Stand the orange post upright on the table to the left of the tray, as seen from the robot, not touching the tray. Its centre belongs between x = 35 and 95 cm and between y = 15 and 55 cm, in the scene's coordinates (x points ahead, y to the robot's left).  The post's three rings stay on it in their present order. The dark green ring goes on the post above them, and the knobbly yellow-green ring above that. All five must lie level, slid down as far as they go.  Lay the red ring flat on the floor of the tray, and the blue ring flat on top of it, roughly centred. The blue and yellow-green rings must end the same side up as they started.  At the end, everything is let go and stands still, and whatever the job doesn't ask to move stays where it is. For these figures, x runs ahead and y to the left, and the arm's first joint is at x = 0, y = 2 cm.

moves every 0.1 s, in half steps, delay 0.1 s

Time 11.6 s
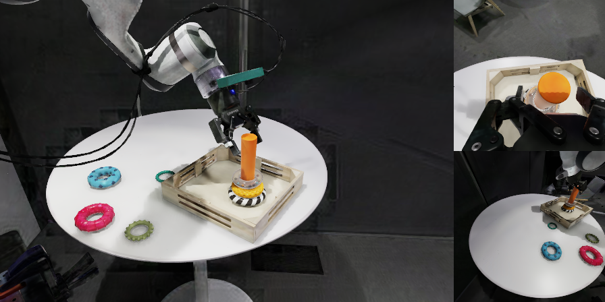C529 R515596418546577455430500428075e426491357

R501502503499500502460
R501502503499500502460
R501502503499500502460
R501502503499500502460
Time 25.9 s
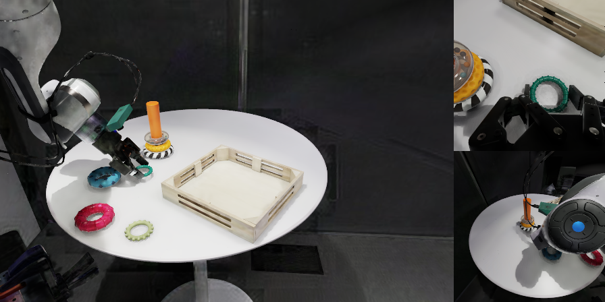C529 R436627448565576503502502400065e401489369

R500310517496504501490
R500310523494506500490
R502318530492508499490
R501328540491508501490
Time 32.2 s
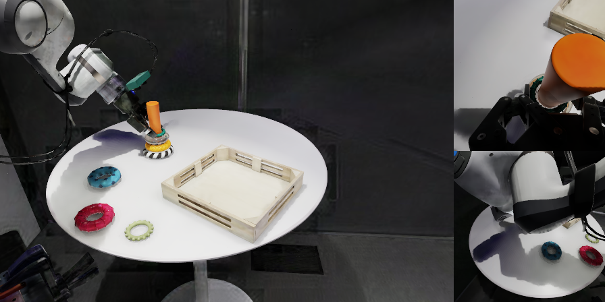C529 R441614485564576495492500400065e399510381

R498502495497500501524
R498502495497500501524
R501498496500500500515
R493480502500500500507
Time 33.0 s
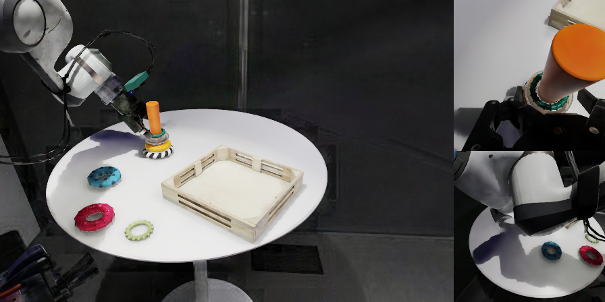C529 R439614485564577497494501400088e398509381

R426398487496506501500
R433410455496510501500
R447426428496514501500
R473464383495520502500
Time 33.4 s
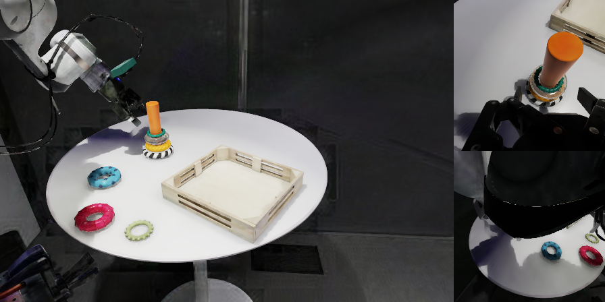C529 R429603486564576498493502400088e394503379

R497492344493524502500
R512510314493528502500
R518518297495530502500
R517520292499530504500
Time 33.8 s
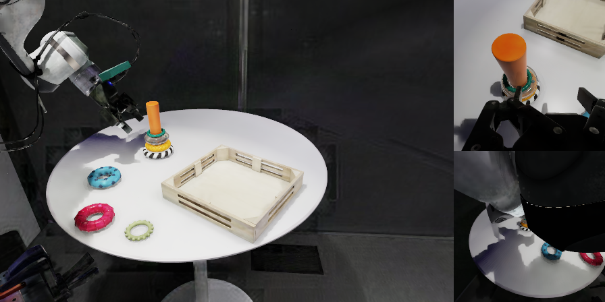C529 R429604468564576489482500402088e394493373

R515518291501530503500
R515514293501530503500
R513512297501530503500
R511510303501530503500
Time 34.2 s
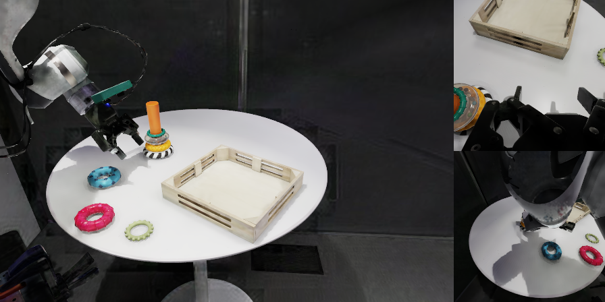C529 R433611439561576478467499406088e397482365

R509510308503528503500
R511512315504528501500
R512512320504528501500
R520520344504524501500
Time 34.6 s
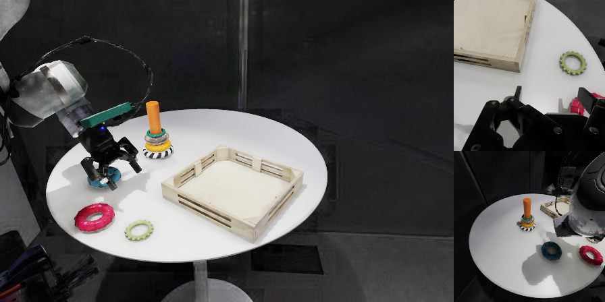C529 R436618406556576467451498413088e398474356

R528528370504518501500
R539534412504510499500
R545538444
R540534476
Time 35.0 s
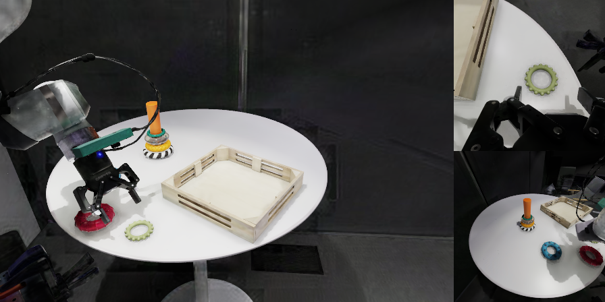C529 R440625386552577462443498418088e401472352

R534532495
R523520512
R516510520
R514500526
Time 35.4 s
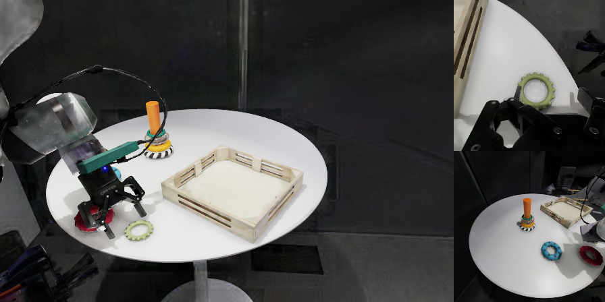C529 R443629382551577462442498419088e403474353

R514496528501496496500
R515494531501496496500
R512496525
R509498518
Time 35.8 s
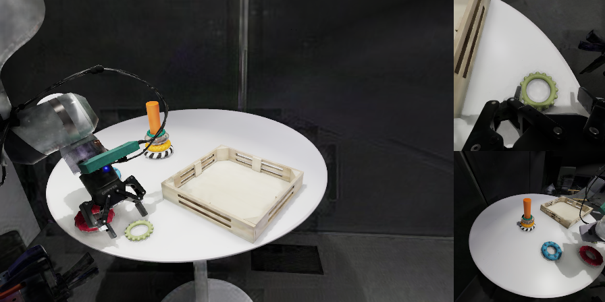C529 R444629385552577464443500418088e403474353

R505500510
hold
hold
R499498496
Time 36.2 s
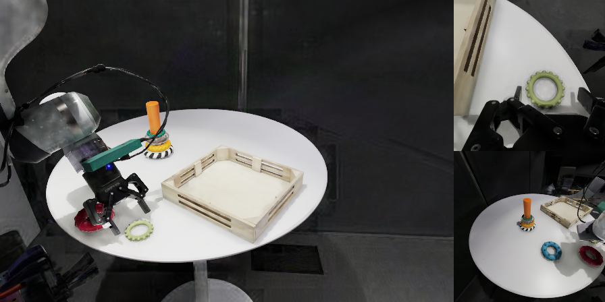C529 R445629386553577464443500418088e404475354

R501496496
R501496496
R501496498
hold
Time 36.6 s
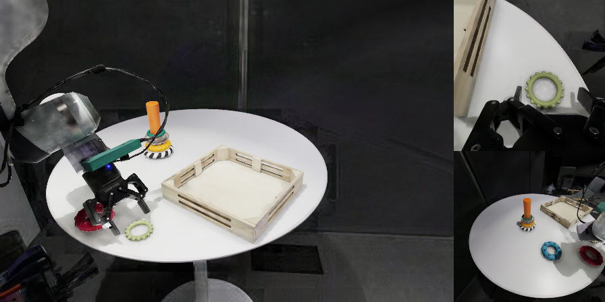C529 R445629386553576463443500418088e404475354

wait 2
R507500498500498500500
R515502499500496500500
R520512498
R520522496499496502500
R515530499
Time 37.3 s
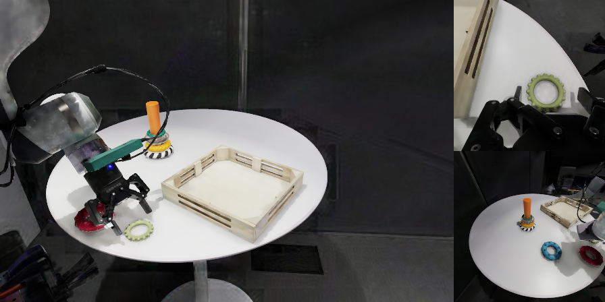C529 R446629386554576464444500417088e405475354

R509534499
R506530502
R503524503
R502518505
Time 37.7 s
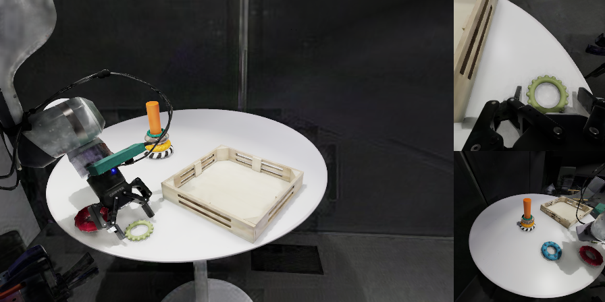C529 R447632385554576463445498416088e406477356

R502516505
R502514505506500502460
R501512503506500502460
R499510502504500501460
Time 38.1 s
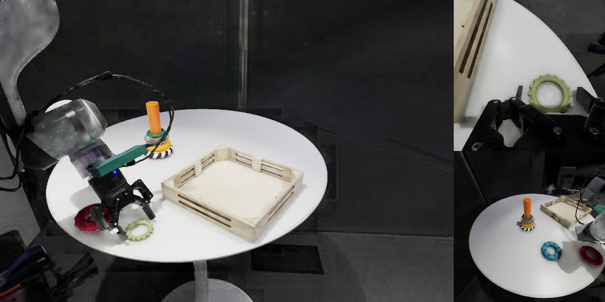C529 R448633385554576464445499416080e407477356

R496506501503500499460
R492506497500500500460
R492508497500500500460
R492490497500500500460
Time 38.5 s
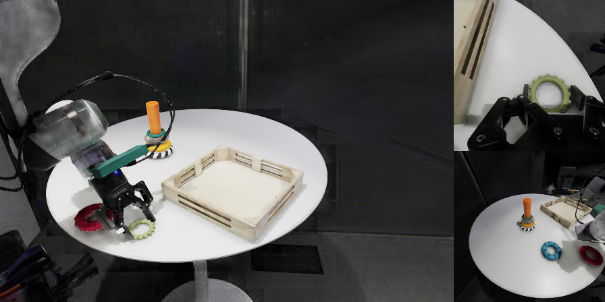C529 R449633386554576465446500416068e407478356

R492474497
R492436499
R493398502
R489364530499494502490
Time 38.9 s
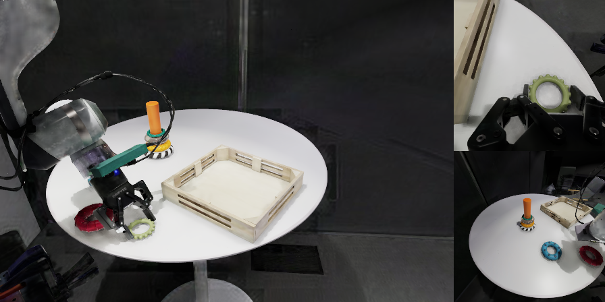C529 R449631387554577465445501416068e405475354

R488338553497490501490
R485344586496484499490
R483362610494480498490
R482384631492478499490
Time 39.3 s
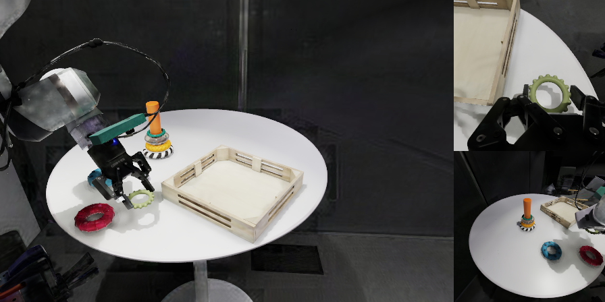C529 R448612400556578472452503412068e400469348

R480402641491476501490
R482412648489478500490
R483418651489478500490
R485424654489478502490
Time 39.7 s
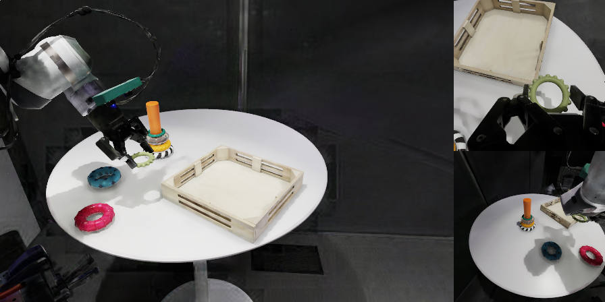C529 R446599423561577481464505407068e397469348

R484430655489478502490
R484432655489480502490
R482432655488480504490
R482432657488480504490
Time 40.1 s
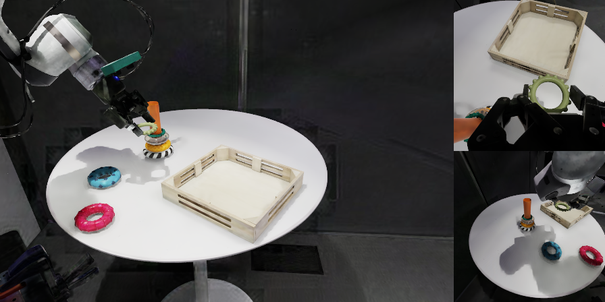C529 R444590445564576488476505403068e396472354

R482432657490480505490
R481440646490482505490
R482446636490484505490
R486476614487488506490
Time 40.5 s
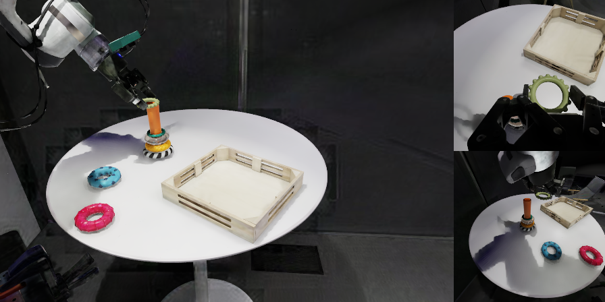C529 R442580468566575496488505401068e396480362

R487500597489494507490
R492520567489498507490
R493530544489500507490
R497520522490502505490
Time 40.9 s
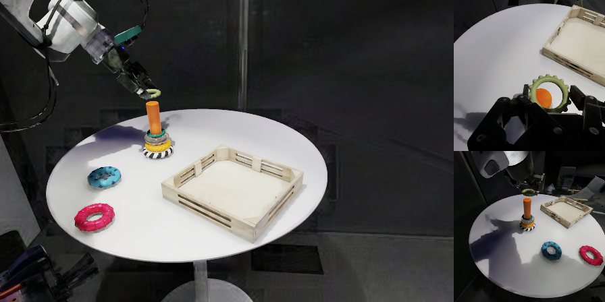C529 R441580483566576499494504400068e396489370

R497504508490502505490
R499490497490502503490
R498482493490502503490
R498480489490502503490
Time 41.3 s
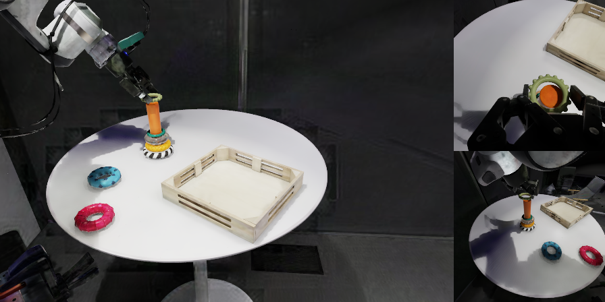C529 R441583486565576499494503400068e397494374

R498484487492502504490
R496488488494502504490
R493496489496502505490
R494498492
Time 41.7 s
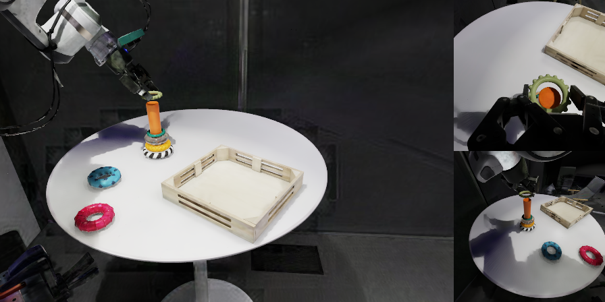C529 R441581485565576496493501400068e396494374

R498500495
R499500496
hold
hold
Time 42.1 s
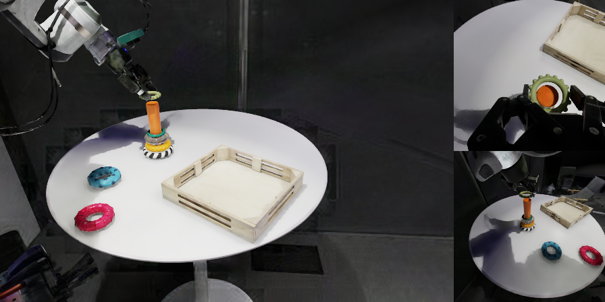C529 R440581485564577495493500400068e396494374

hold
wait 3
R501508498
R503514497
R503524497
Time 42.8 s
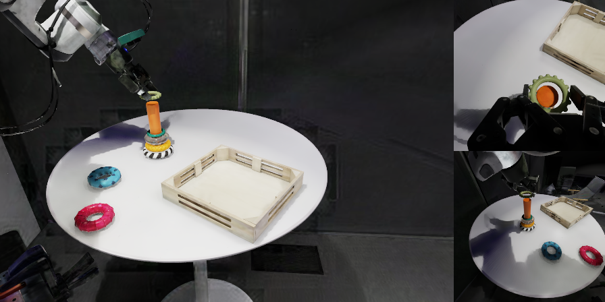C529 R440581485564577495493500400068e397494374

R505532498
R504538501
R504542506
R503548510
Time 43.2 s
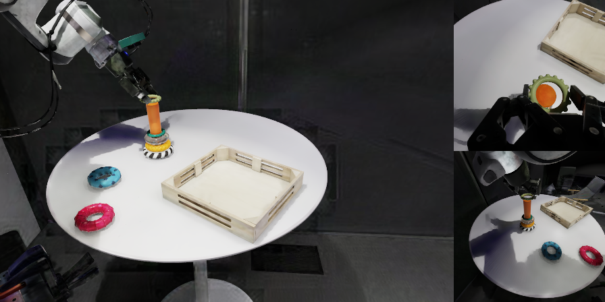C529 R440584483563577494493498400068e397494374

R504550512
R506564513505500498490
R506576513506500496490
R508586513506500496490
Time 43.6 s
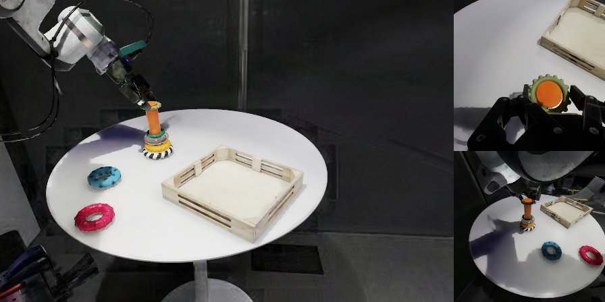C529 R440592482562578493492497400068e398497375

R509590516506500494490
R511584518506498494490
R510576520507498492490
R511560523507498492490
